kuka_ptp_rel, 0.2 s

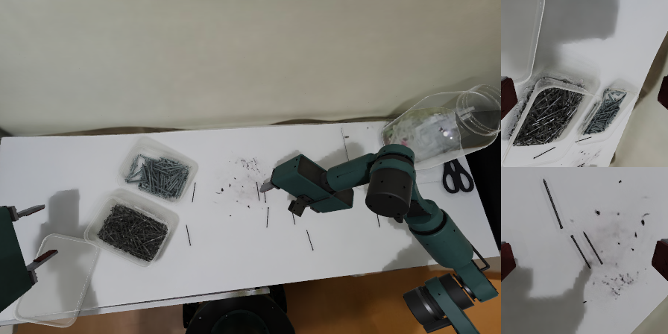R joints 151 -95 47 67 57 -94 78, 476 -104 85, -1 46 -89, 45 80 41, 85. L joints -112 -110 89 -131 11 125 -86, 444 383 124, 45 -19 -88, 89 7 44, 86. Camera 382 38 697, 27 -12 -96, -11 -99 10

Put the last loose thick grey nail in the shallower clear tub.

R: PTP_REL {A1 -0.46, A2 5.82, A3 3.59, A4 6.46, A5 4.88, A6 -9.86, A7 -0.25}
R: GRIP(85.7)
